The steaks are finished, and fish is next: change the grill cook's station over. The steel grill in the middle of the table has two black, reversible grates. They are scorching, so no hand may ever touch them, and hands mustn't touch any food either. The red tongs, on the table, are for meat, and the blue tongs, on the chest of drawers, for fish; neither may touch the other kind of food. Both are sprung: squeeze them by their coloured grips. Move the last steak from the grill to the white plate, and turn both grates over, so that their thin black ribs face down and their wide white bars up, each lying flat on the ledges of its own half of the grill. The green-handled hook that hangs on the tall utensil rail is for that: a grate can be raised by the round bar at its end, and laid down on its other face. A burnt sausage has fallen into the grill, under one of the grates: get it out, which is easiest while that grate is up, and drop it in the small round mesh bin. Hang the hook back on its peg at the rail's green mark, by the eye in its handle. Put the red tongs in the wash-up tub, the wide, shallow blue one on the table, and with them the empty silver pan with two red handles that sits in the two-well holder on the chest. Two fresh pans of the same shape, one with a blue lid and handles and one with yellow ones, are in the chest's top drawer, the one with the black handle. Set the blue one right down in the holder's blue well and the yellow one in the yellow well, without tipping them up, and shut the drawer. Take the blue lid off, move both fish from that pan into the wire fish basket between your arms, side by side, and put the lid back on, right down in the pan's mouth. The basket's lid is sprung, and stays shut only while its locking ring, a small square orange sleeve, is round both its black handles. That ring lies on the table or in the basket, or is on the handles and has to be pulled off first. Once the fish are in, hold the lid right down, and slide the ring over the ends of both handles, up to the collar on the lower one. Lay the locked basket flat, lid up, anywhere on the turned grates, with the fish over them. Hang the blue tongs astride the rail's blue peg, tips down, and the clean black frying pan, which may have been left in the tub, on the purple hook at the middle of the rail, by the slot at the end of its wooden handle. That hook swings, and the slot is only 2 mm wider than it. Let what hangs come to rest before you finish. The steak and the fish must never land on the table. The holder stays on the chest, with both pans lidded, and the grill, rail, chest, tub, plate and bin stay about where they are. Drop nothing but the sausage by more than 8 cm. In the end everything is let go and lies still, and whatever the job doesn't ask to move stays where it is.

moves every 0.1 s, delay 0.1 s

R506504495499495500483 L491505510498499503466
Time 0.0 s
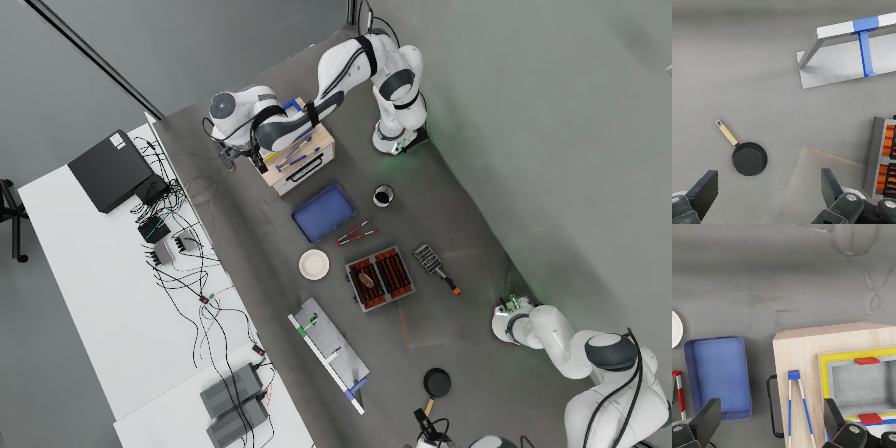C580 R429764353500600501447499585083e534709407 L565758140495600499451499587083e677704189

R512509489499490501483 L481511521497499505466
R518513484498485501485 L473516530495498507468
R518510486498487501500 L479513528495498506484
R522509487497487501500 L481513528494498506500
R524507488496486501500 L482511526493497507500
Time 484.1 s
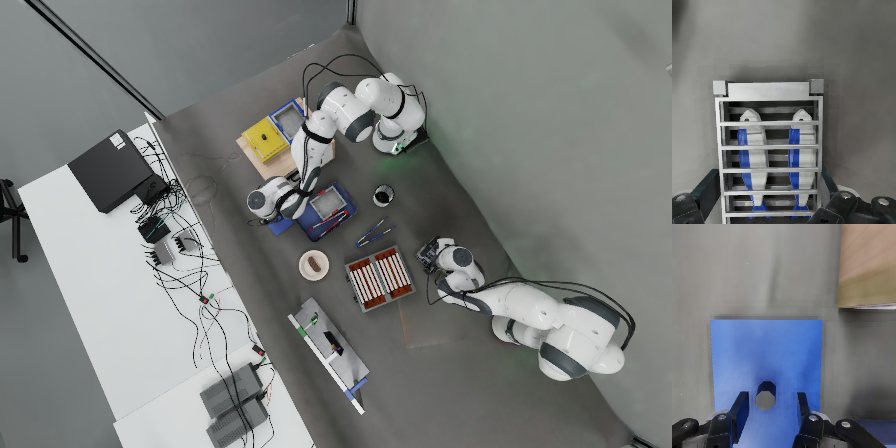C580 R428864320504600502577495564041e505737385 L611869268499600501569500572078e657712213

R495512498
R495510498
R495507497
R495504497
R494503497
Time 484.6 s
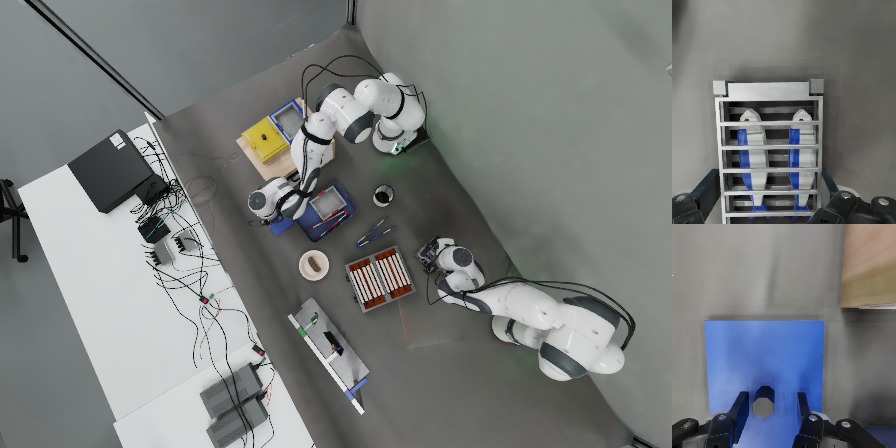C580 R428866320505600502577495564041e505738385 L611869268499600501569500572078e657712213

R494503497
R494503497
R494503497500500502460
R494503497500500502460
R495503498500500502460
R496503498500500502478
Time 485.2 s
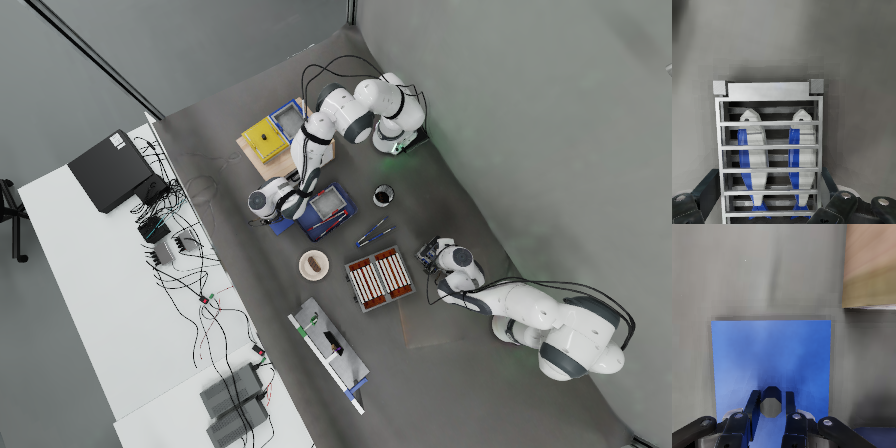C580 R428866320504600502577496564017e505738385 L611869268499600501569500572078e657712213

R496503498500500502482
R496503498500500501482
R496503498500500501482
R496503498
R496503498
R496503498
R496503498
R496503498
R496503498
R496503498
R497503498
R497503498
R498503499
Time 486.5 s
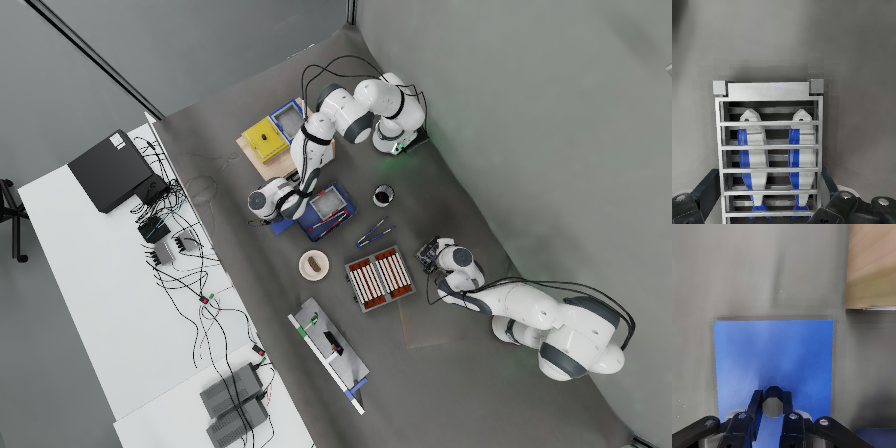C580 R427866319503600501577496564018e505738385 L611869269499600501569500572078e658712212

R498503499
R499503499
R499503499
R499503499
R499503499
R499503499
R499503499
R499503499
R499503499
R499503499
R499503499
R499503499
R499503499
R499503499
R499503499
R499503499
R499503499
R499503499
R499503499
R499479499 L501485499
R499455499 L501470499
R500432500 L500457498
R504413503 L498448497
R508427505 L499461495
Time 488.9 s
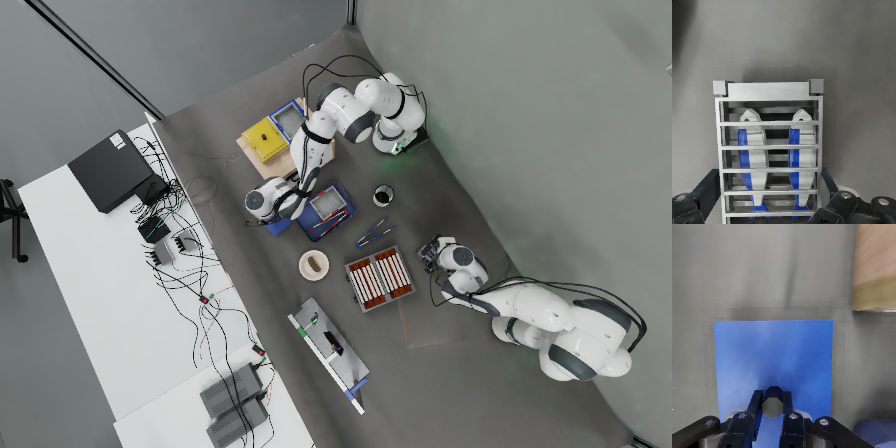C580 R424856317502600501577498564018e507736385 L611860270501600502569498572078e664709211

R511425507 L498463493
R513425507 L497466492
R513428506 L489473491500503501490
R512430505 L480480490500505501490
R512434504 L474486490500506501490
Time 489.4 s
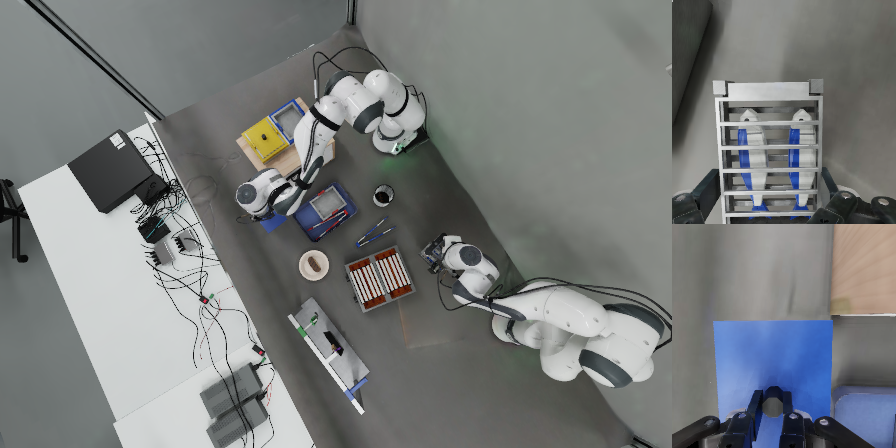C580 R423832318501600502577498564018e512728389 L610847267499600501571500570078e677704209

R512450505 L477492493501504500490
R512452505 L472496494501505500490
R512451505 L466499493501506500490
R512445504 L461501492500508500490
R512451504 L465503494500506499490
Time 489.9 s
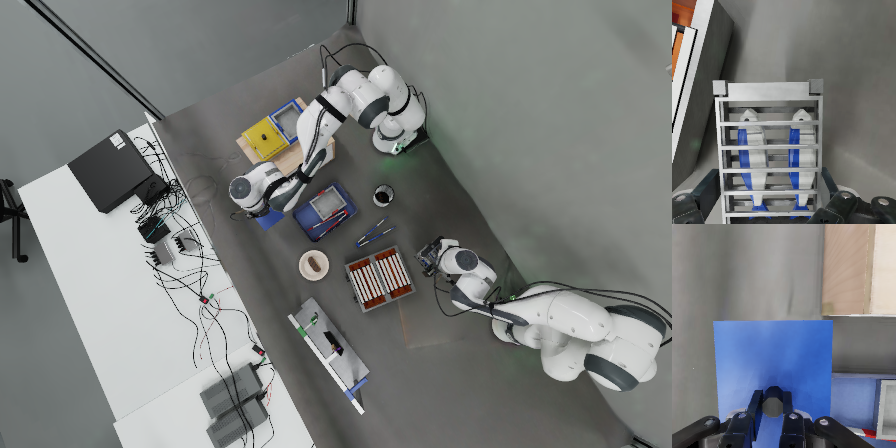C580 R423816318501600502577498564018e516724391 L602844264498600501576501564078e677704207

R512448505 L462507493500507499490
R513447507 L458509493500509499490
R513443508 L453511491500510499490
R515445517501500497490 L447511489499511499490
R517448525501500497490 L443512487499512499490
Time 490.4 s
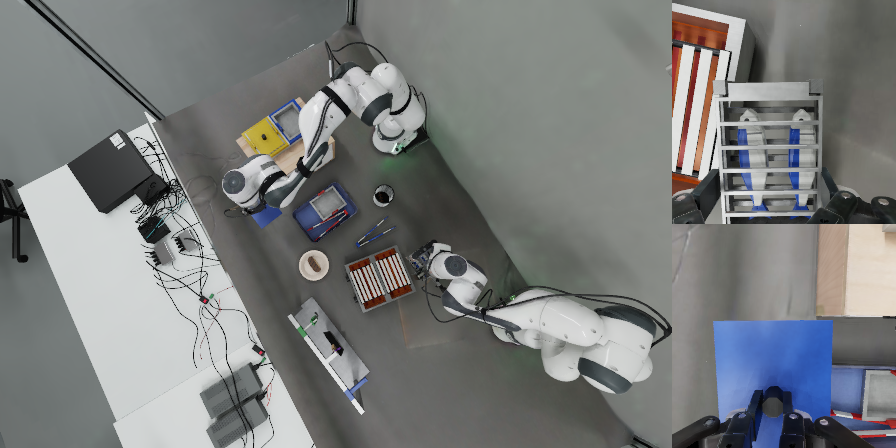C580 R424801319501600502577498564018e518722393 L591842260498600502583500556078e672705206

R518457527501500496490 L448513489499510499490
R520468537501500496490 L449513490499510499490
R522477545501500495490 L451514490499510499490
R525483552501500495490 L450513489499510499490
R529488558501500494490 L455516490499509499490
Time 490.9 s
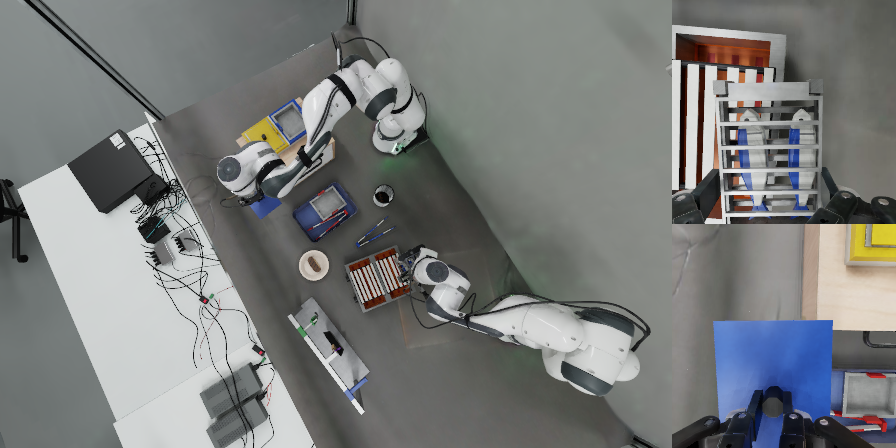C580 R425792329503600504577495564018e521718397 L576842256499600502590500545078e662708205

R532489560501500494490 L460519490499507499490
R534489560502500494490 L465522491499506500490
R532489547501500495490 L472521493498504500490
R533490545501500496490 L478523495498503500490
R533491546501500496490 L483525497
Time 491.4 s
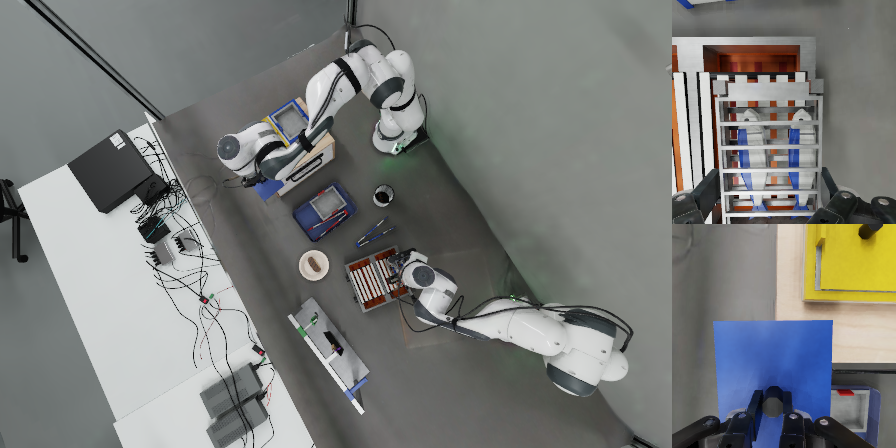C580 R428791346507600507577490564018e527713404 L568844253500600503592499539078e655711204

R534491552501501495490 L486527497
R530491545501501496490 L486525497
R530491547501501496490 L486524497
R531491548501500496490 L485523498
R533491552501500496490 L484522499
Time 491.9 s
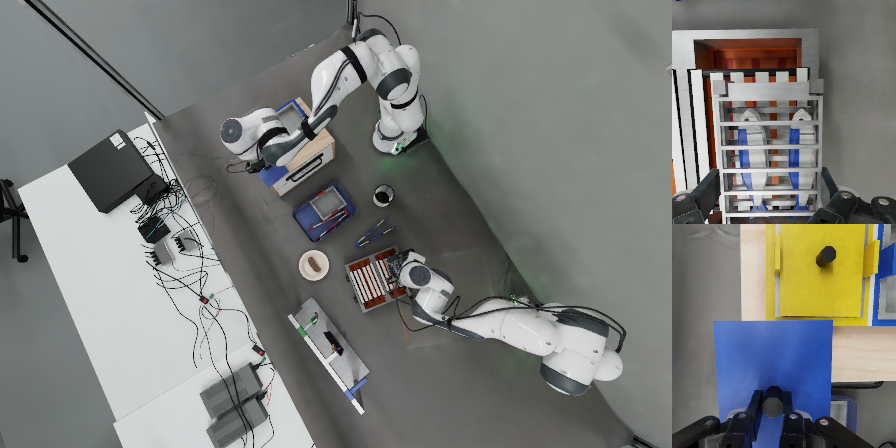C580 R432791360510599509577487563018e532709409 L568848253501600502593498537078e652713203

R530491544501500497490 L484521499
R531491546501500497490 L485519499
R532491548502500496490 L485517499
R533492553502500496490 L485516500
R529492545502500497490 L485515500
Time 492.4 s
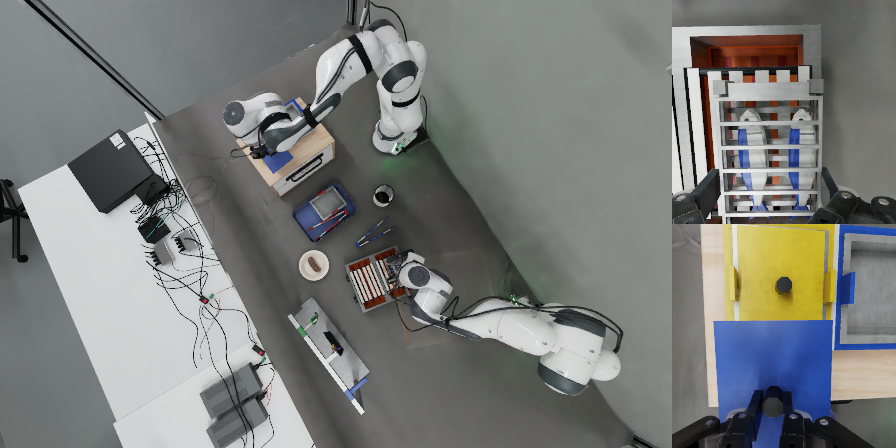C580 R436790374514599510576483562018e538707414 L568849253502600502593498537078e651714203

R529491547503499497490 L485515500
R530491549503499497490 L486515500
R531491554504499497490 L486516499
R528492547504499498490 L488515500
R529492549505499498490 L490513500
